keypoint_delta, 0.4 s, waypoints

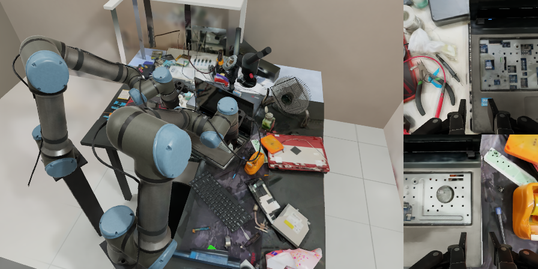R 140 1002 858, 16 97 21, 80 0 -60, 32. L -120 1004 1054, 17 96 21, 80 -1 -61, 32. Camera 1112, 0 73 68, 100 0 0

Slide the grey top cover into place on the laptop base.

R490472490506500498498500503 L490472490496500502504500497
